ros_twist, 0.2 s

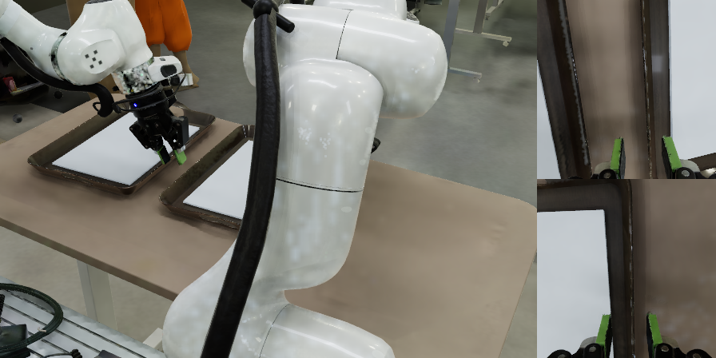R 633 -191 64, -2 29 -96, 8 -95 -29, 31. L 471 105 67, 13 -28 -95, 8 -95 29, 33. Camera -410 -641 704, 74 43 -52, 51 -86 0

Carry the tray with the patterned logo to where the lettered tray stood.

right_twist: {linear: {x: 0.001, y: -0.012, z: -0.008}, angular: {x: 0.00, y: 0.00, z: 0.00}}
right_gripper: {position: 0.032}
left_twist: {linear: {x: -0.001, y: -0.009, z: -0.004}, angular: {x: 0.00, y: 0.00, z: 0.00}}
left_gripper: {position: 0.032}
